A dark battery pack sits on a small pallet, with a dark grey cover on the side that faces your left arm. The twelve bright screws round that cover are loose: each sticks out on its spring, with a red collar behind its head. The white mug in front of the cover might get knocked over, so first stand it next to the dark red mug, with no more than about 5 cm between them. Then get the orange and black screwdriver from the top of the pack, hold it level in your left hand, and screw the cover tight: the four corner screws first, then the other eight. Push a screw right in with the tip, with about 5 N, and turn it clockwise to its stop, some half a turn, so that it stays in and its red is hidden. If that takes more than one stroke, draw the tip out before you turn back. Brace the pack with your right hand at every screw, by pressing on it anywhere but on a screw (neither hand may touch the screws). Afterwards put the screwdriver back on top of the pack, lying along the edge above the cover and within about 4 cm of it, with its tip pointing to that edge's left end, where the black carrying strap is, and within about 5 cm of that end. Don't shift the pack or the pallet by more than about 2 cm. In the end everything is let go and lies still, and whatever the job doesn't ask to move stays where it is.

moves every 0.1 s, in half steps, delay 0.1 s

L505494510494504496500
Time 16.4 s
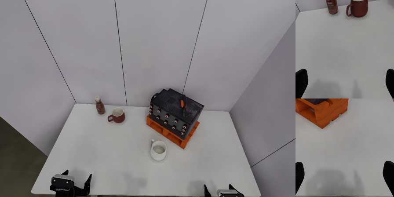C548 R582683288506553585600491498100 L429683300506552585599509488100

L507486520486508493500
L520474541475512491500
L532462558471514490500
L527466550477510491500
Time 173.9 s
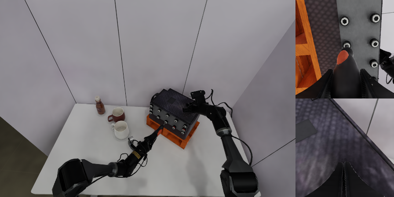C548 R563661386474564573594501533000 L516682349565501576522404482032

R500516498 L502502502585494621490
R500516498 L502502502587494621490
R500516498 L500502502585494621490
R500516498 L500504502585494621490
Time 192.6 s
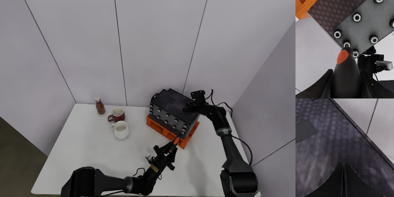C548 R563661386474564573594501533000 L538674331564494577438436546032

R500516498 L506498506498498498490
R500516498 L504500504
R500516498 L502500504
R500516498
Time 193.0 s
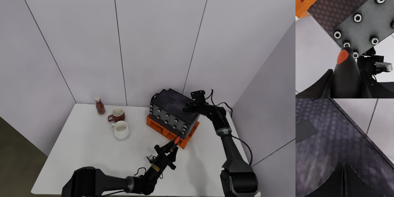C548 R563661386474564573594501533000 L539674332563494577437438547032

R500516498
R500516498
R500516498
R500516498
R500518498
R500516498 L502500502528498538490
R500516498 L502500502557498577490
R500516498 L504500500578496605490
R500516498 L504500500583498617490
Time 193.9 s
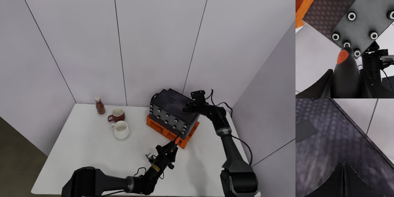C548 R563661386474564573594501533000 L539674332564496577460413528032

R500516498 L502500500585498621490
R500516498 L502500500585498621490
R500516498 L502500500585498621490
R500516498 L502500500585498621490
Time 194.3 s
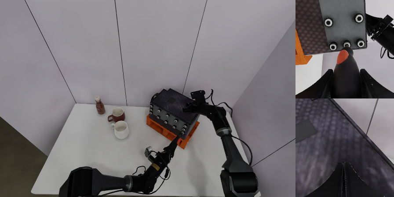C548 R563661386474564573594501533000 L539674332565502576525405481032

R500516498 L502500498583498621490
R500516498 L502500498584498623490
R500516498 L502500500584498623490
R500516498 L502502500583498621490
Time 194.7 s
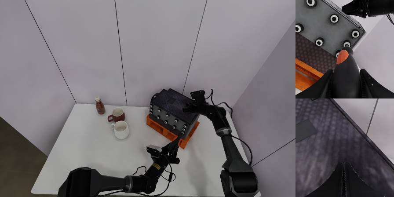C548 R563661386474564573594501533000 L539674332560508579577468445032

R500516498 L502502500585498621490
R500516498 L502502500585496621490
R500516498 L500502502587496621490
R500516498 L500502502585496621490
